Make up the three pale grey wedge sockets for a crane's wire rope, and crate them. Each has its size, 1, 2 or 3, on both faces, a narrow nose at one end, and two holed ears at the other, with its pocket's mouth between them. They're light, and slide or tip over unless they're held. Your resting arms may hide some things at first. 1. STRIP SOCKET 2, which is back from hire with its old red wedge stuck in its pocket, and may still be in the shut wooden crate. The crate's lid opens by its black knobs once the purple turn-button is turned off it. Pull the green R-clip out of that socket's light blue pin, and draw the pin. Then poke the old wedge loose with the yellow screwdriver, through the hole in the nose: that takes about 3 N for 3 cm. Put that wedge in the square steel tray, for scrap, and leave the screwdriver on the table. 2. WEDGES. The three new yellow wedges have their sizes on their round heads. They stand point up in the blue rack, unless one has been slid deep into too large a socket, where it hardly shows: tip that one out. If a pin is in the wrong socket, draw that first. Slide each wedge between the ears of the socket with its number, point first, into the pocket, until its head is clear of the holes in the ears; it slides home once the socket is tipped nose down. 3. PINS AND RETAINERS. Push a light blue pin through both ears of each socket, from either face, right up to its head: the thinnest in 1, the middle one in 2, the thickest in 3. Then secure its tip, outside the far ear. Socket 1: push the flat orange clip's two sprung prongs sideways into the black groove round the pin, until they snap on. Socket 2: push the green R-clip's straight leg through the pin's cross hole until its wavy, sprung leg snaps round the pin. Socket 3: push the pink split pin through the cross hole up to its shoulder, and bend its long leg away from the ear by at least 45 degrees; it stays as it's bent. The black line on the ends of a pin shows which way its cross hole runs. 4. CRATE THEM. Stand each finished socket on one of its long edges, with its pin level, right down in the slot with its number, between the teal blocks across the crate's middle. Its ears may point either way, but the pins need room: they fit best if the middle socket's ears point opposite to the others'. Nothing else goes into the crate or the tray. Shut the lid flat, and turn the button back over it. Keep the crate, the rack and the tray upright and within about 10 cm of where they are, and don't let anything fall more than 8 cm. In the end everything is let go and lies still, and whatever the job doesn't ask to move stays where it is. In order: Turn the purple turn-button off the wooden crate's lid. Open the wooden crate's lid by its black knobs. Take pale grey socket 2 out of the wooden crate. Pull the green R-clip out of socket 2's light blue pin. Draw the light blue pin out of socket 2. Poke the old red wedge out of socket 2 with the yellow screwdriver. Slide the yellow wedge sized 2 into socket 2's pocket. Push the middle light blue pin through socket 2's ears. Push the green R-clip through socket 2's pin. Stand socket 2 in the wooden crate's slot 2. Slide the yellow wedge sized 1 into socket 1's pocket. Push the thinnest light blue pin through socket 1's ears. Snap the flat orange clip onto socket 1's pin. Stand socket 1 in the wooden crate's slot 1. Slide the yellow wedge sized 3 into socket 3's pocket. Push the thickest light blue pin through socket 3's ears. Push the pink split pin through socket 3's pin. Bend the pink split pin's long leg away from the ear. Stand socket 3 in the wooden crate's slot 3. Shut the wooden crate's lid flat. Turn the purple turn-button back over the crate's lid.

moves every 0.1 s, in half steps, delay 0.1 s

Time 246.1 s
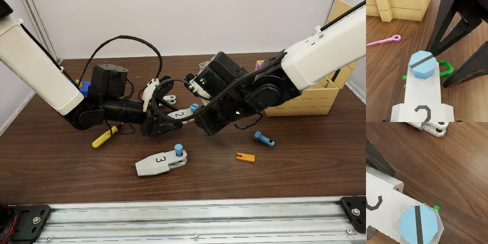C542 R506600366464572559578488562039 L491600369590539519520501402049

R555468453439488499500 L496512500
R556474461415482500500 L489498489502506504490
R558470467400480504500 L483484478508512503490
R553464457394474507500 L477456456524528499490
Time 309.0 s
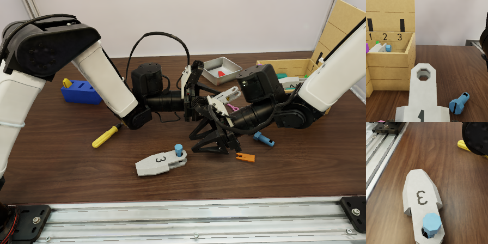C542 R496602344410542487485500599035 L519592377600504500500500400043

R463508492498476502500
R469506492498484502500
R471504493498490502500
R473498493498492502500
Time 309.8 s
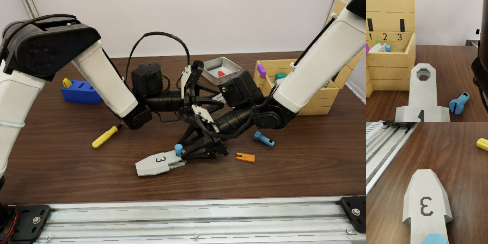C542 R490607343412542477475501597035 L519592377600504500500500400043

R484482504
R484482504
R486484504
R492488501
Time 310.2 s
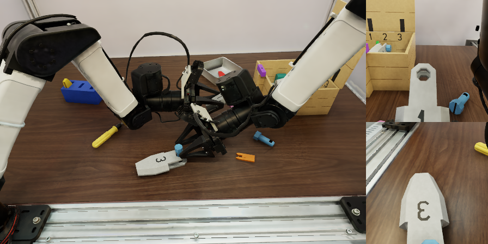C542 R489606344412541477474500597035 L519592377600504500500500400043

R498494498
hold
hold
hold
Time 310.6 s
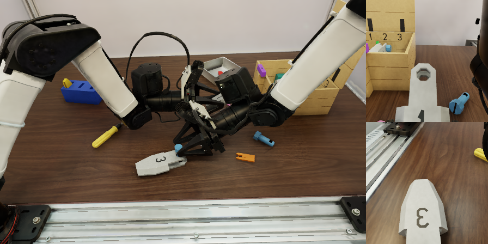C542 R488605344412540476474500596035 L519592377600504500500500400043

R500500502500500498465
R502502504502502498465
R502502504502502498480
R502502504502502498484
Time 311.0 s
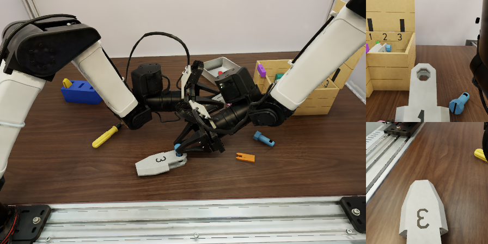C542 R488604344411540476474500596017 L519592377600504500500500400043

R502502504502500498484
R502502504500502498484
R502502504
hold
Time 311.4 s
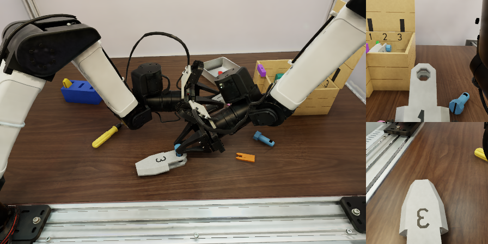C542 R488604344412540475474501596017 L519592377600504500500500400043

R502502504
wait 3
R502500502
R502498500
R504494498
R504488498
R504480498
R505470495
R503456496
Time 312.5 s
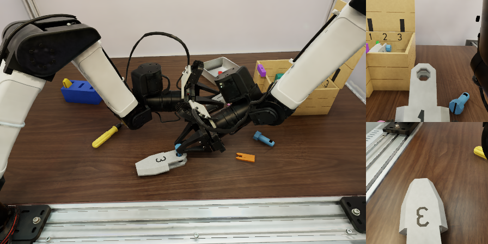C542 R489604344412541476475502597017 L519592377600504500500500400043

R500444496
R498436496503498506490
R496432498503498506490
R501426508502500504490
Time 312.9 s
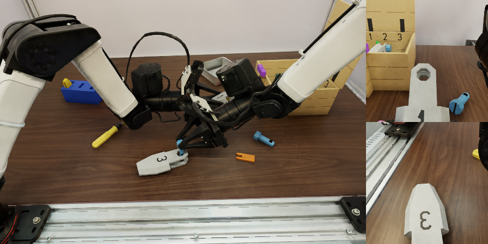C542 R490600343413543477475503597017 L519592377600504500500500400043

R506420515504504500490
R520410534505510495490 L490500499500498502490
R532404550507516491490 L477500497500498504490
R545406569509522489490 L457502491499494510490
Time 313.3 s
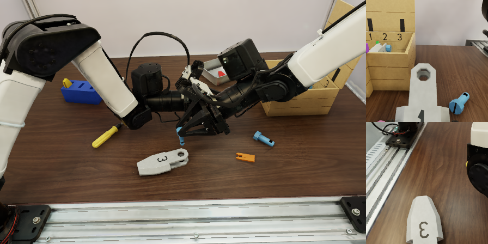C542 R491589345413544479478502598017 L519592377600504500500500400043

R552414576510526487490 L434500486500492514490
R549442569510522485490 L422488485502488516490
R543464559508520485490 L422468491506486513490
R534486544507514487490 L430468490508484513490
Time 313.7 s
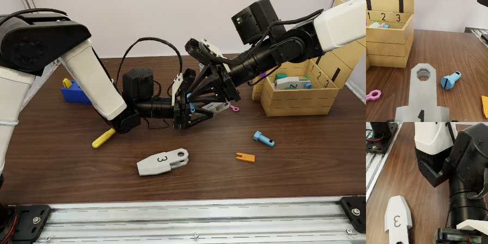C542 R497576358413549493492498600017 L511596373599513503504495400043

R528496533505512491490 L436484486506486517490
R517494522505506495490 L440502483503484522490
R508484515508504501490 L441512481501482526490
R501480510508500503490 L447516480499480526490
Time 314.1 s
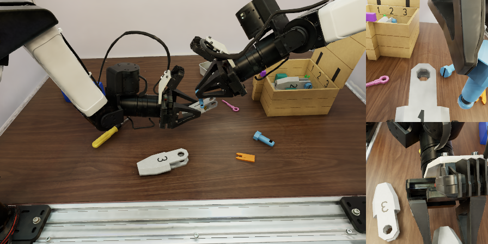C542 R502579362417556499498499600017 L503594371597521509510497401043

R497476508509498505490 L455518479499480528490
R497474506509498507490 L473522475501482528490
R495472507509498507490 L486526469499484528490
R495474507509498507490 L500530466499488526490
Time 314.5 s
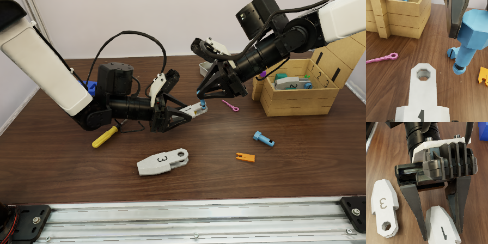C542 R502579363418557500499499600017 L497597369593533519521497402043

R495476507507498507490 L503530471499488522490
R499490506507498507490 L500522482500490518490
R500508504505498505490 L499510492501490512490
R502528502 L498500496503494506490
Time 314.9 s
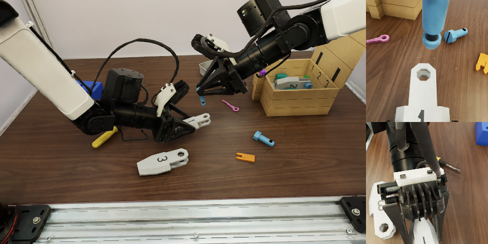C542 R502577364417556501499497600017 L499602364587543522525498403043

R504546500 L498490500504496502490
R507556495 L500484500
R507558493 L500482498
R503548492 L502482496
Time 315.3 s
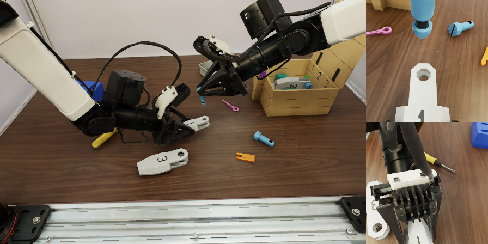C542 R503579365416554503499493600017 L498604365585546524527499404043

R501544492494498499490 L502482496
R501542490494498499490 L502482496
R503542490492498497490 L500482496
R503544488492498497490 L500490498
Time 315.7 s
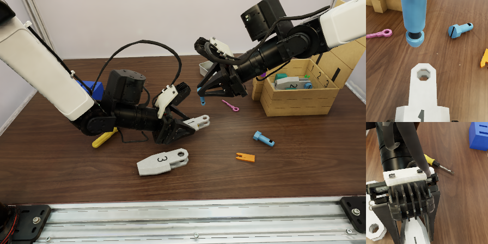C542 R503579365415553504500492600017 L499602365586545524527500404043

R503544488491498495490
R503538488491498495490 L498508496
R501522492494498499490 L496510497
R499504494 L496508497
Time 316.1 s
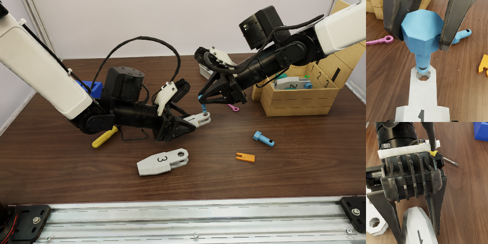C542 R503585365416555502499494600017 L499601365587544525527500404043

R498496496 L498508498
R498496496 L500504500
hold
hold
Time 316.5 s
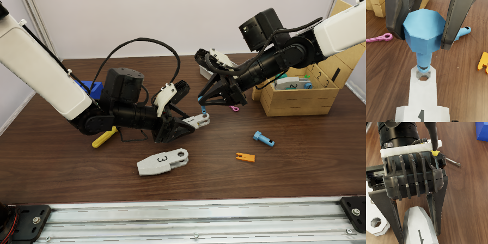C542 R503585364416554502498495600017 L498601364586544524527500404043

hold
R502504502498500498490
R502510504496500497490
R502512504
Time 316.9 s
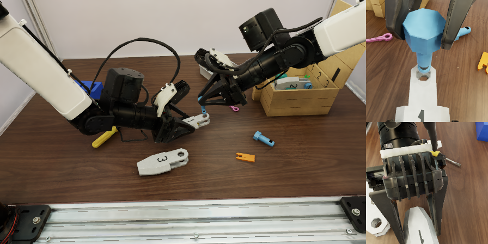C542 R503585364416554501498495600017 L498601364586544524527500404043

R502518502495500495490
R502520504495502495490
R502518504495502495490
R502518504495502495490
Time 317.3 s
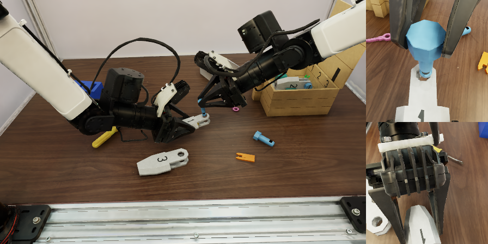C542 R503586364416555500498497600017 L498601364586544524527500404043

R503518506495502495490
R503516506
R503512506
R502510504
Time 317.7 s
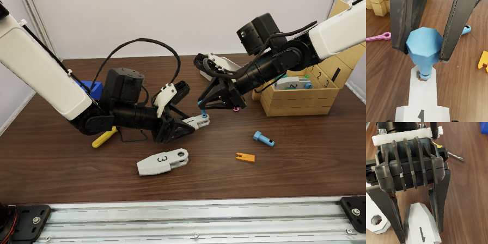C542 R503588364417555500498498600017 L498602364586545524527500404043

R502506504
R502506502
R502506504
R502506502
R502506502
hold
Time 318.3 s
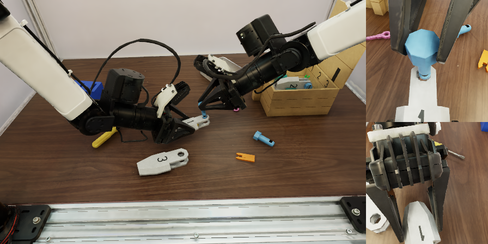C542 R503589364417556500498498600017 L498602364586545524527500404043

L500496502
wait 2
L500496502
R500502502 L500496502
R500504502
R500508502
R502510502500500498490
R500506502
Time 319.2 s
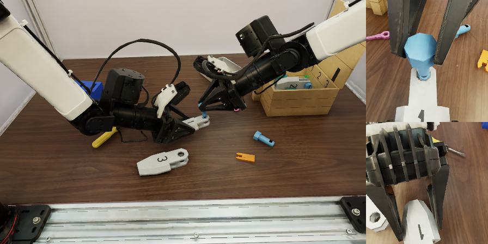C542 R504590364418557499499499600017 L498602364586545524527500404043

hold
hold
R498494502
R498494502
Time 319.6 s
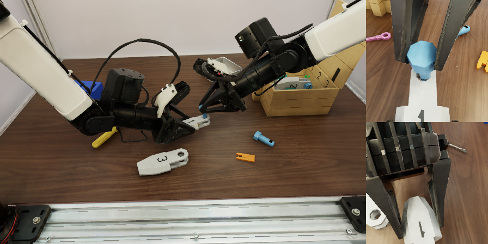C542 R504591364418558499499501600017 L499602364586545524527500404043

R498496502
R498494502
R498496502
R498496502
R498496502
R498496502
R498496502
R498496502
R498496502
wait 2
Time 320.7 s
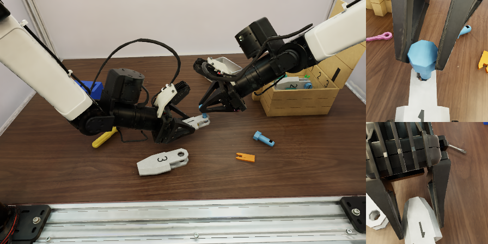C542 R504591364418557499499500600017 L498602364586545524527500404043

R500504502
R502512502502500504490
R504518502
R508526497501500506490
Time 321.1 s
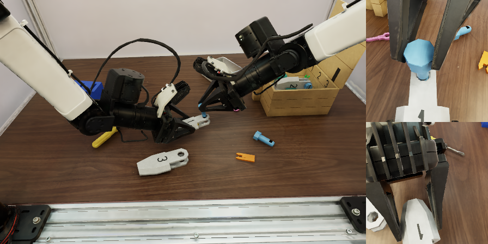C542 R503590365417556500499499600017 L498602364586544525527500404043

R507530495
R507534495498498504490
R509538495496498502490
R511540495
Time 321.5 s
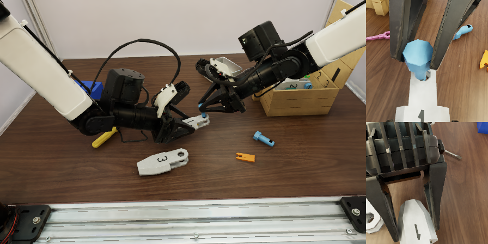C542 R503591365415553501499496600017 L498602364586545525528500404043

R511538493 L504496498
R511536495494500497490 L504494498
R511536495493502495490 L504492498
R511536495493502495490 L504492498
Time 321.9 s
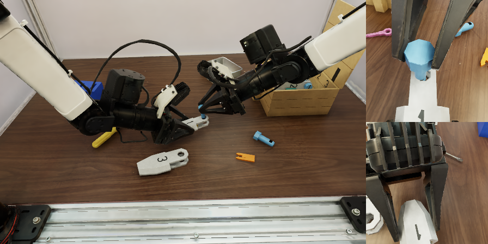C542 R503592365414550500498495600017 L498603364585546525528500404043

R511534495493502493490 L504492498
R513534494493502493490 L504492498
R511534495493502493490 L504492498
R513532494493502493490 L506490499
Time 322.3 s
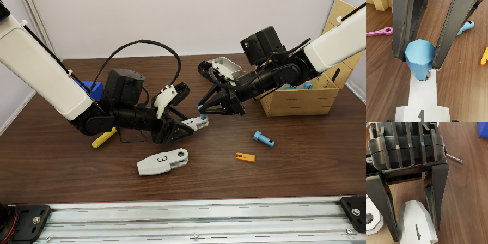C542 R503592365413549500497494600017 L498603364585547525528500404043

R511528495493502491490 L506490499
R513526494493504491490 L506488499503502496490
R513524494493504491490 L506486501503502494490
R513524494493504491490 L506486501503502494490
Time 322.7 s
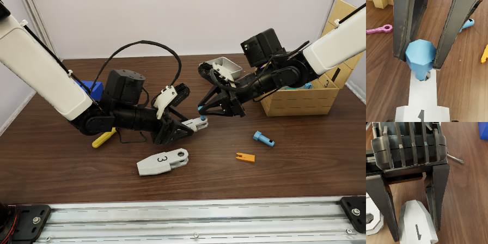C542 R503593365412548500496494600017 L497604364585547525528500404043

R512522497493504491490 L506486501503502494490
R510520499493504491490 L506486501503500496490
R510520499493504491490 L506486501503500496490
R510518499493504491490 L506486503503500496490
R510518499493504491490 L506486503503500496490
R510520499493504491490 L504486503503500496490
R510520499493504491490 L504486502503500496490
R510518499493504491490 L504486503503500496490
R510518499493504491490 L504486503503500496490
R510518499493504491490 L504486503503500496490
R510518499493504491490 L504488503
R510514499493504491490 L504488503
R508510499493504491490 L504488503
R506504497493504491490 L504488503
R506498497493504491490 L504488503503500496490
R503492496495504491490 L504488503
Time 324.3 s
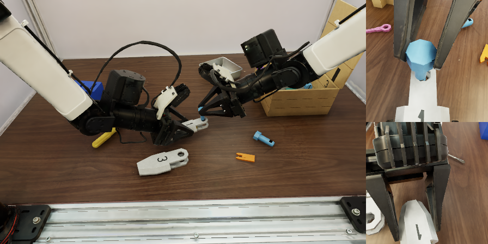C542 R503593365412548499496495600017 L498604364585548524528499404043

R501488492495502493490 L504488503
R501486494495502493490 L504488503
R500484496497502494490 L503488506
R498484498497504494490 L503488508
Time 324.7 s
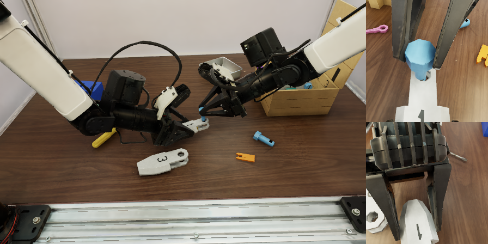C542 R504593364413550498496497600017 L498604363585547523526499404043

R498486498 L501490508
R498486498 L501490508
R498486498 L501490508
R498486500 L501492508
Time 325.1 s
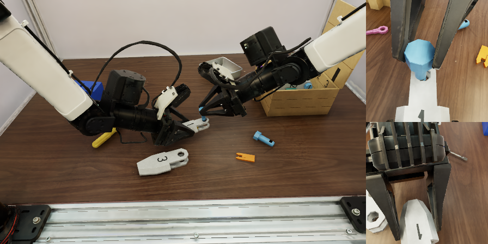C542 R504593364414550498496497600017 L498603363585547523526499404043

R498488500 L501492508
R498490500 L501494506
R498494500 L498496504
R498496500 L498498504
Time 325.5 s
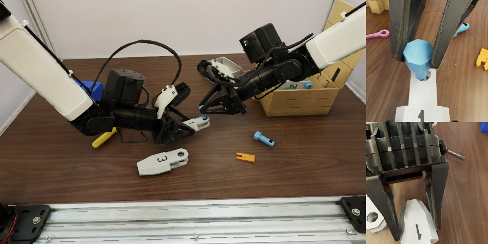C542 R504592364415552500498498600017 L498602363586545523526500404043

R498496498 L498498504
R498496498
R498496498
R498496498
R498496498
R498496498
R498496498
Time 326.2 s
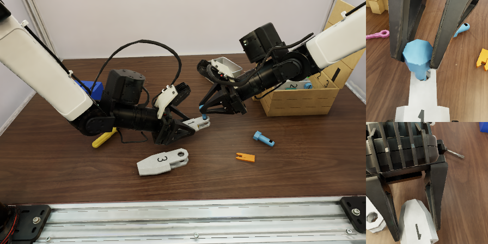C542 R504592364415553500499498600017 L499602363586545524527500404043

R498496498
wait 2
R500498500 L498500502
L498500504
R500500500 L498500504
R500504500 L498500504
R500506500 L498500504
R500510500500498500490 L498500504
R500512500 L498500504
R500514500498498498490 L498500504
R500516500 L498500504
R500518500
R500518500
R500518500
R500518498
R502518498
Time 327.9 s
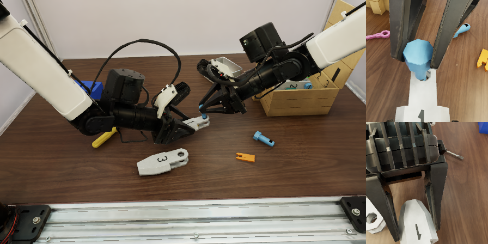C542 R504591365415552500499497600017 L498602364586545524527500404043

R502516498
R502512498 L502496502
R504510498 L504494503
R504508500 L504494503
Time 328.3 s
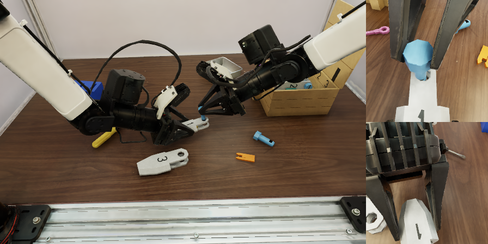C542 R503592365415552499498498600017 L498603363585547523527499404043

R504506500 L504492503
R504506500 L504492503
R504506498 L504492503
R504506498 L504492503
R504506498 L504492503
R504506500 L504494503
R504506500 L504494503
R504506498 L502494504
R504506498 L502494504
R504506498 L504496502
R504506498 L504498500
R504506498 L504498502
R504506498 L502500504
R504506498 L501498506502498498490
R504506498 L499498508
R504506498 L499498508
R504506498 L499496508
R504506498 L499496508
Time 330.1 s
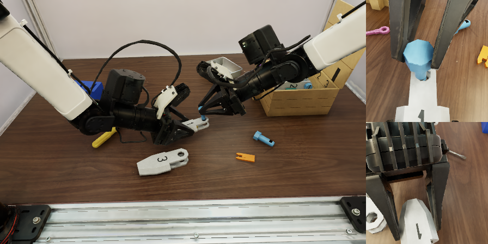C542 R503592365414552499497498600017 L498603364585547523526499404043

R504506498 L499494508
R504506498 L499494508
R504506498 L501494508
R504508498 L501494508
R504508498 L499494508
R502506496 L499494508
R503508496 L499496506
R503508496 L501496506
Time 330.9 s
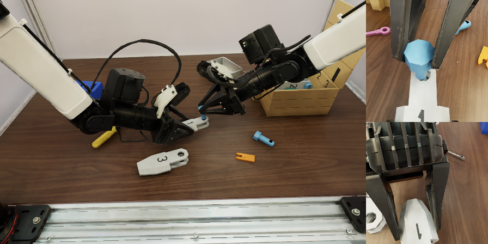C542 R504592365414552499497498600017 L498603364585547523527499404043

R502506496 L500498504
R491484491501496506490 L493516495
R491486491 L493516495
R491486491 L493516493
R493486493 L493516493
R493486493 L493516495
R493486493 L493516495
R493488493 L493516495
R493488493502498504516 L493516495
R493488493500498504516 L493514495
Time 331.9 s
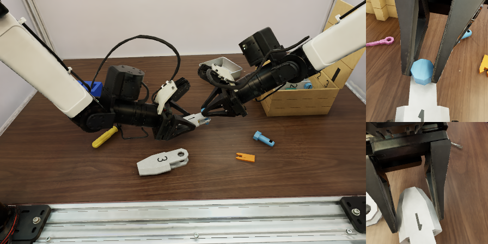C542 R505595366416555501500499600017 L499600365587544524526500404043

R493488495500498504515 L493514495
R496488502 L495514493
R496488502 L495512493
R497488504 L495512493
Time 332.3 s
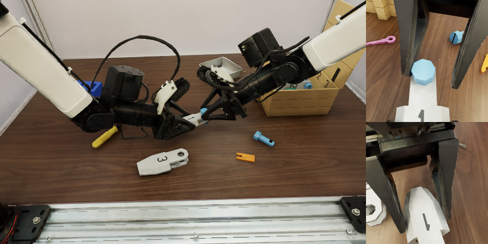C542 R505595365417555500499500600032 L499600366586544525527501404043

R497490504 L495512493
R503488506 L495514493
R507486507 L495514495496500502490
R525478505 L495512495
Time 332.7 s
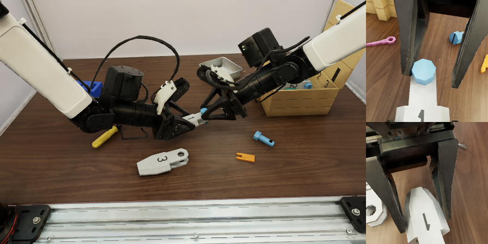C542 R505595364417555499500500600032 L498600366587543525527501404043

R543470503 L496512497
R573474489501504494505 L496516497495498505490
R594480475501506488505 L492518499495498507490
R607498455503510477500 L492518499495498507490
